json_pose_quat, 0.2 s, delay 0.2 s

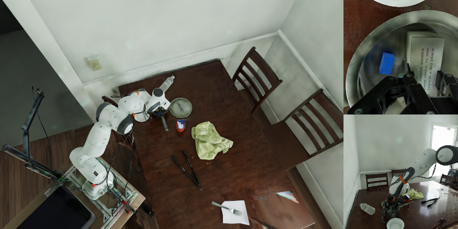R 679 75 47, 13 16 -98, 63 75 20, 31. Camera 60 -588 1692, 34 29 -89, 64 -76 0
{"arm": {"position": [0.679, 0.075, 0.047], "rotation": [0.033, 0.338, 0.936, 0.095], "gripper": 0.031}}

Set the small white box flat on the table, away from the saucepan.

{"arm": {"position": [0.663, 0.060, 0.124], "rotation": [0.032, 0.338, 0.936, 0.095], "gripper": 0.000}}
